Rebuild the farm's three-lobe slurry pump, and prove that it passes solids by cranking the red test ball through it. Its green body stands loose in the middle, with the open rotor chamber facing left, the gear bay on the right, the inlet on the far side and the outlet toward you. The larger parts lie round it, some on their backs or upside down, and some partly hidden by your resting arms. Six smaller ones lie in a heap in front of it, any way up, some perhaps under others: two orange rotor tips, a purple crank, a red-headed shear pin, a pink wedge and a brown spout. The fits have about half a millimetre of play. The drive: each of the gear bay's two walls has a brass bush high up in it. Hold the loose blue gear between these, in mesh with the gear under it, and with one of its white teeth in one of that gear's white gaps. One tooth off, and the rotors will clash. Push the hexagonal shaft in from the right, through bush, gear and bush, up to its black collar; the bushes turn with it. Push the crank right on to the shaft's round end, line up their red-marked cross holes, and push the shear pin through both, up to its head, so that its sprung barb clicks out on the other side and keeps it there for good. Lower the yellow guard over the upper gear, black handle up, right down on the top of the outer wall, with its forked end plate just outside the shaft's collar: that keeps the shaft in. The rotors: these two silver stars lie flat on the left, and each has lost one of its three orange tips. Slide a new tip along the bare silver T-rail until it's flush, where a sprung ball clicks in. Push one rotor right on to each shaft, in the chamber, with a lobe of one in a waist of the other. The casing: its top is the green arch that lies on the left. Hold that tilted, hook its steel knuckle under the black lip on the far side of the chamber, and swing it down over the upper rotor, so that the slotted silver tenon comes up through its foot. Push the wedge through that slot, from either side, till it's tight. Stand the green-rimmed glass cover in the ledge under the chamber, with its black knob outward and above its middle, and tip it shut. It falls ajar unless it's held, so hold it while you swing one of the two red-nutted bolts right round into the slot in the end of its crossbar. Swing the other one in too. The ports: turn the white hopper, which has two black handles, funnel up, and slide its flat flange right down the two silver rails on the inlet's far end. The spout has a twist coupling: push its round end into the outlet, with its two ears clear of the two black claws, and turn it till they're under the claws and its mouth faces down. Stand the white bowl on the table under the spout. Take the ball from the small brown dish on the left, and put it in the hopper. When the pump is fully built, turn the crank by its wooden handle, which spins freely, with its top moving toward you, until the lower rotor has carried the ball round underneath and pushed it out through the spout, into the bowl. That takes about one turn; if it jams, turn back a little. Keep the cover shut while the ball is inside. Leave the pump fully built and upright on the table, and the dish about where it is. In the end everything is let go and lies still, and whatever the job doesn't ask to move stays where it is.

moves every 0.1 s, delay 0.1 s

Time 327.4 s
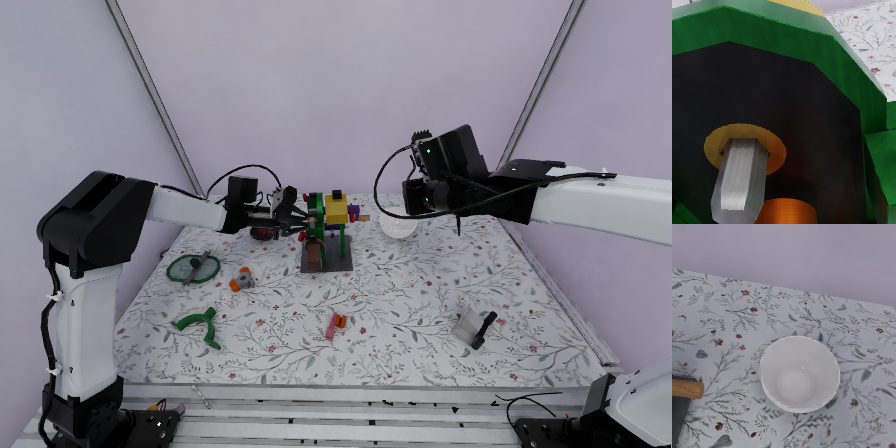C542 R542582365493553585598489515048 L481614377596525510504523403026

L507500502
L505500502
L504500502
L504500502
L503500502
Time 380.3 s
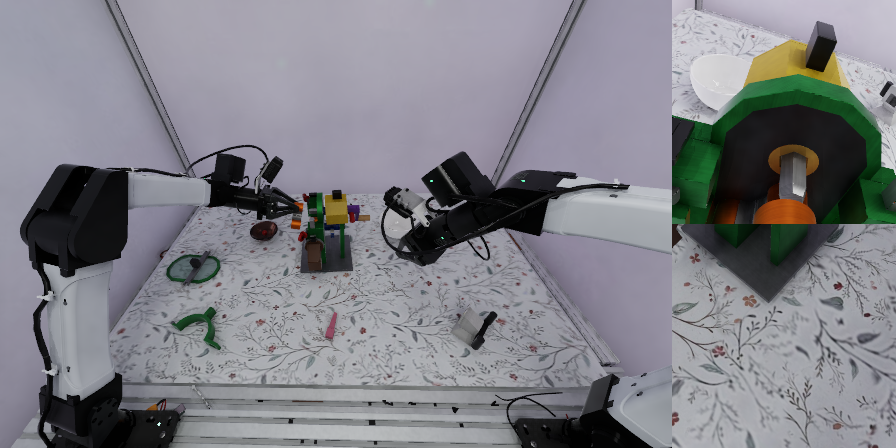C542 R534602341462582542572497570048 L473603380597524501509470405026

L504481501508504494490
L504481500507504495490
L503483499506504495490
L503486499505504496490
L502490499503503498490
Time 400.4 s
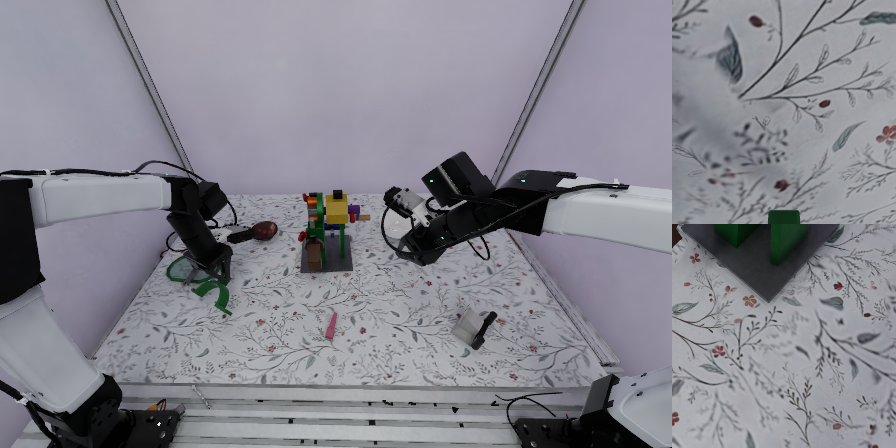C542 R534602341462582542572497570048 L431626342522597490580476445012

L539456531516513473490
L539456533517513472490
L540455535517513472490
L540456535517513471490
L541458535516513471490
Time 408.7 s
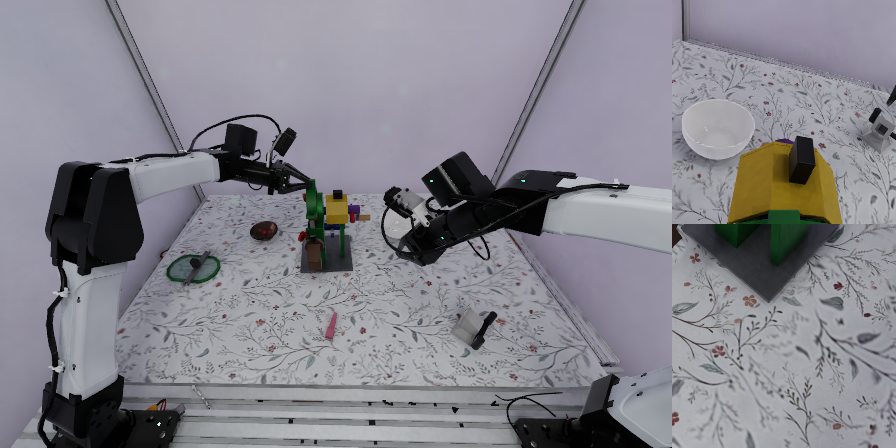C542 R534602341462582542572497570048 L482587383597523497503474403012

L501506497512497503490
L502506497512496503490
L501506496512497503490
L501506497512498504490
L500506497511499504490
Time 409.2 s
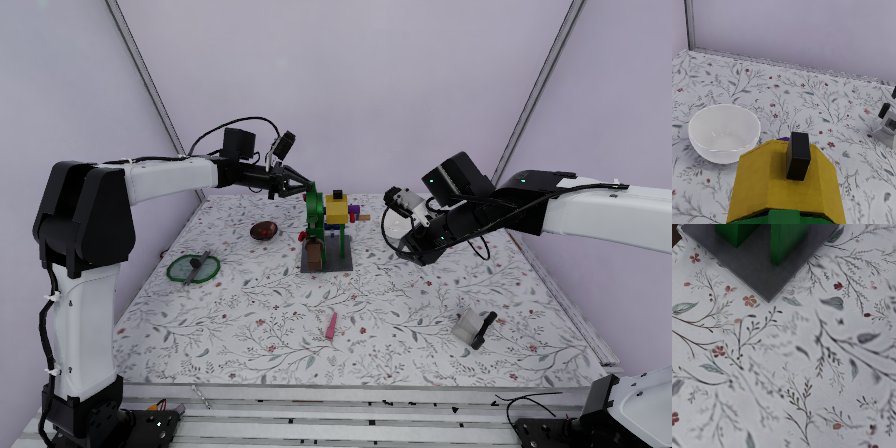C542 R534602341462582542572497570048 L482588381597523499503482402012

L500506497512499504490
L500507496512499504490
L500507496513499504490
L500508495515499504490
L499509494517499503490
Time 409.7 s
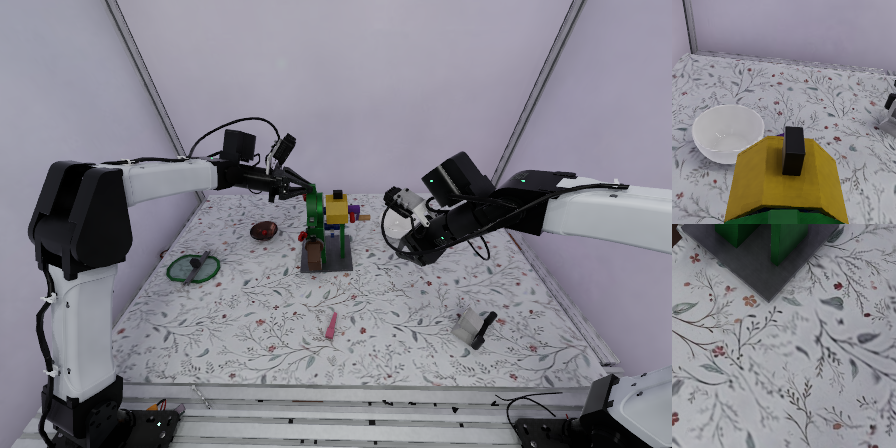C542 R534602341462582542572497570048 L483589380597524500503490401012

L499509494516498503490
L499507496512498503490
L499505498508498503490
L499504499506498503490
L499504499506498503490
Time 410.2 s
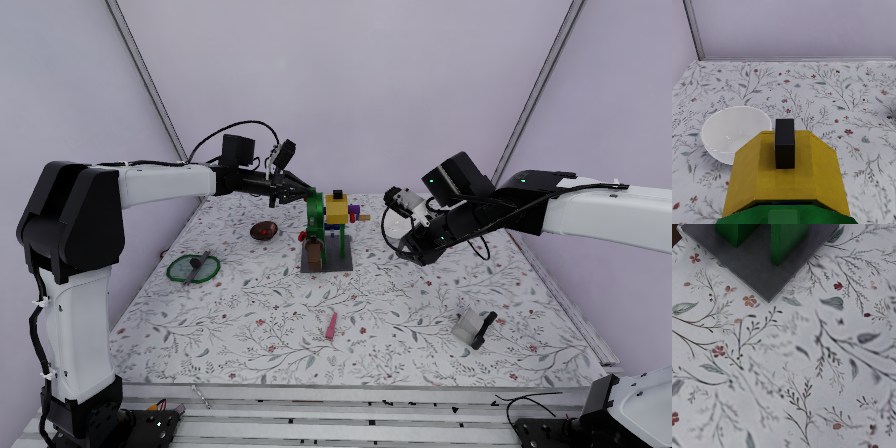C542 R534602341462582542572497570048 L483590379597524502503499400012

L499504499505498503490
L499504500505498503490
L499504500505498503490
L499503500505498503490
L499504499505498503490
L499504500505498503490
L499504500505498503490
L499504499505498503490
L499504500505498503490
L499502500503499501526
L500499501500500500526
L500499500500500500522
L500496493498503498500
L499496492497504499500
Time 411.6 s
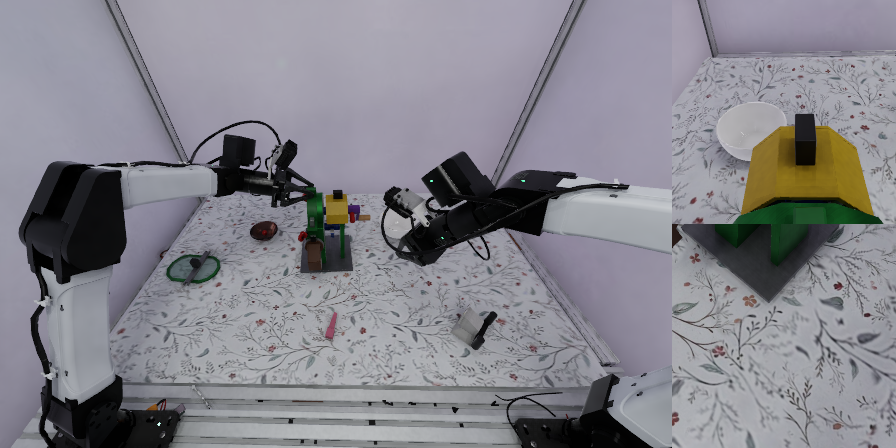C542 R534602341462582542572497570048 L483591381596525507507503400036

L499497491497504499500
L499497490497504499500
L499497490496504499500
L499497490496504499500
L499497490496504499500
L500497490497504499500
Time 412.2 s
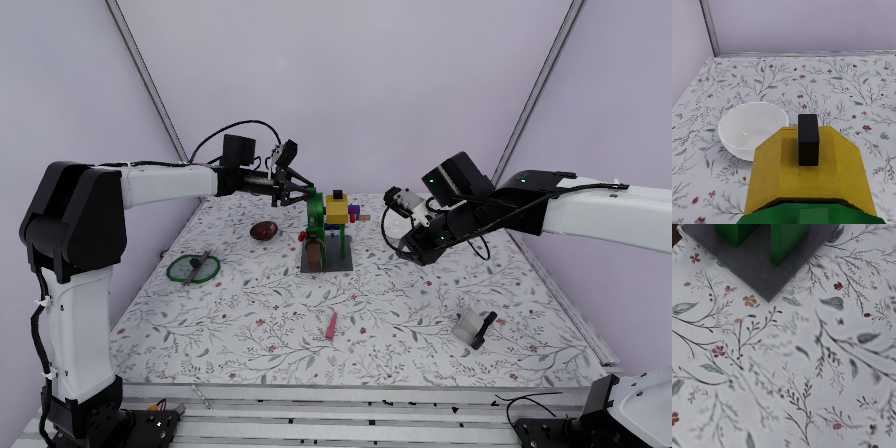C542 R534602341462582542572497570048 L483591381596526507506502400036

L500497492498503499500
L500496495
L500495497
L500494499
L500494499503501499500
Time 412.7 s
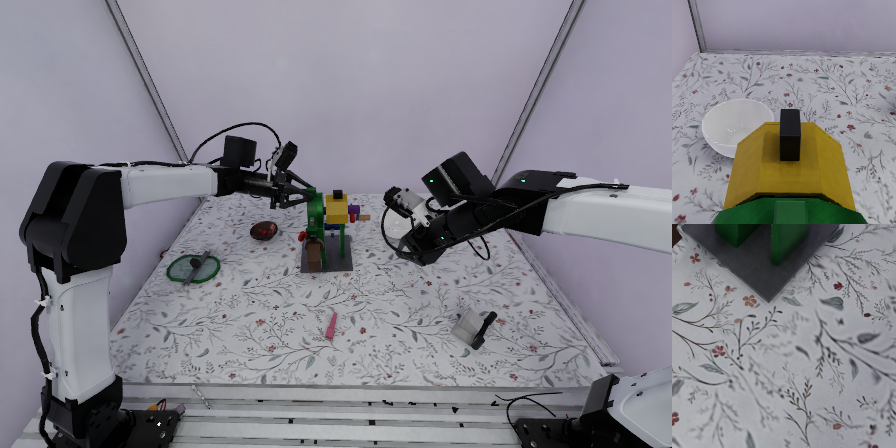C542 R534602341462582542572497570048 L483592379597526503504498400036

L500494500503501499500
L500494500503501499500
L500494500
L500494500
L501495500
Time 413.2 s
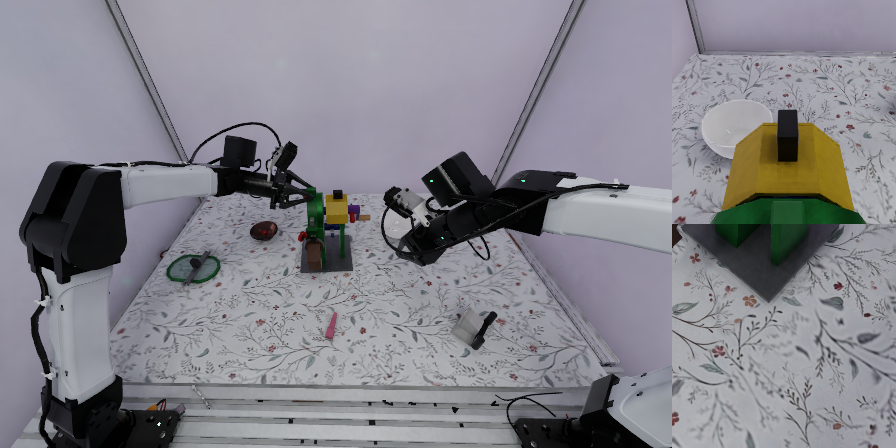C542 R534602341462582542572497570048 L483592379597526503503498400036

L501495500
L500495500
L487492500501500499508
L474489500501500499508
L461492498502496503506
L450495497503492508500
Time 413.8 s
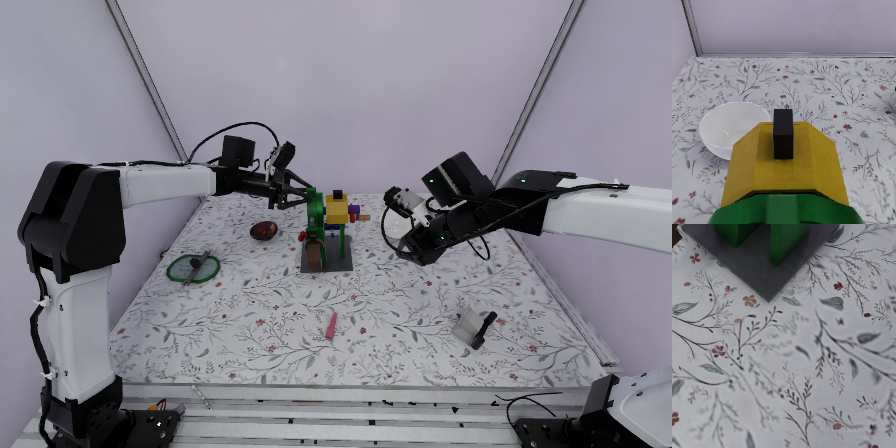C542 R534602341462582542572497570048 L481591379597525502502500400043

L461498495502493508500
L464510492501491513500
L465524492500488518500
L459536492499485524500
L452536494499483527500
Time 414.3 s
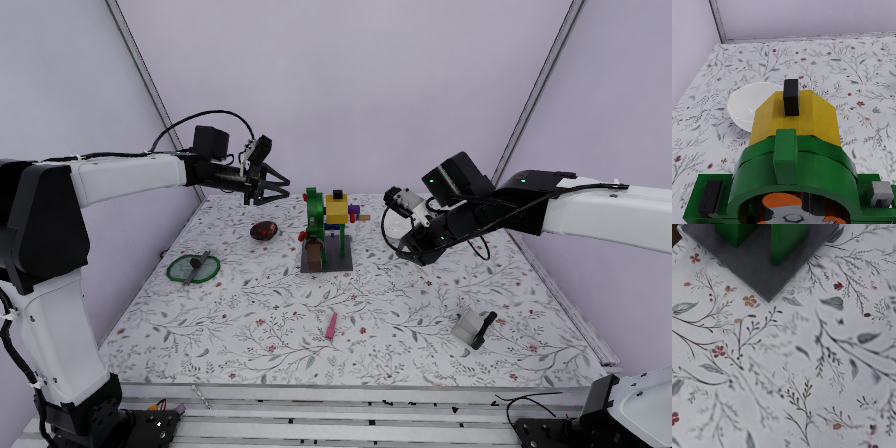C542 R534602341462582542572497570048 L467588377594533511510507401044

L450533496500484529500
L449534494500485530500
L449536493499487531500
L448539491497489532500
L448539490496491533500
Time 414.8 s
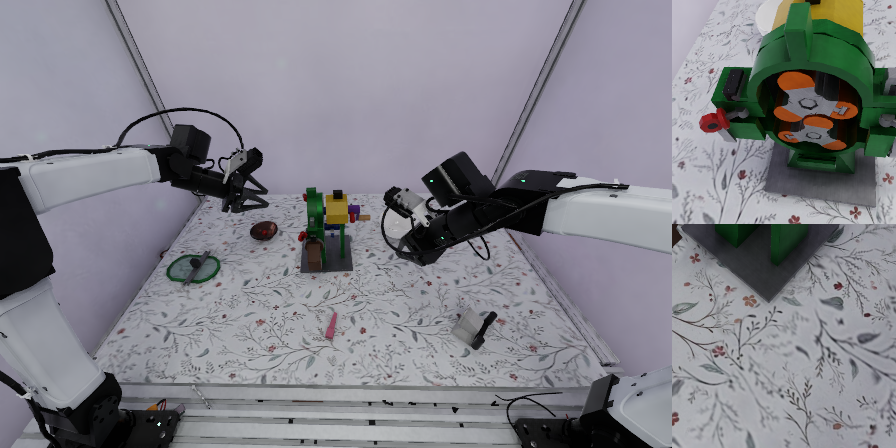C542 R534602341462582542572497570048 L451594375576559527521517404044

L447537489496492533500
L447534489496493534500
L446528489496495534500
L446525490495496534500
L446523490495498533500
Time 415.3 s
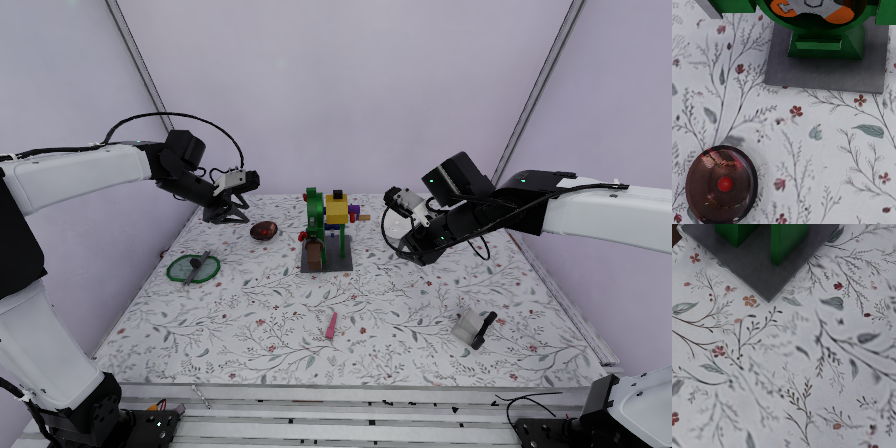C542 R534602341462582542572497570048 L439603372553580528519521404044

L446522491494499533500
L446526489492500533500
L446527489491501533500
L446530489489502533500
L446533488487503533500
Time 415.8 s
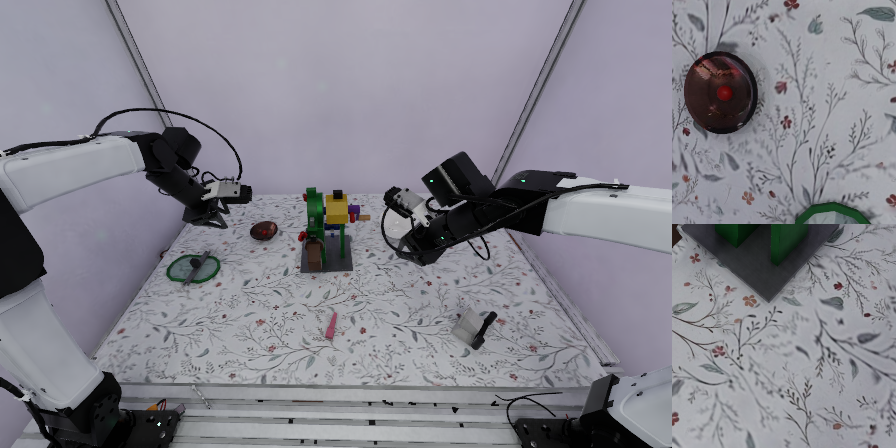C542 R534602341462582542572497570048 L425606370526593527509525404044

L446533487485504533500
L457527489487503526500
L459523489488503524500
L461520489488503522500
L462519489488503522500
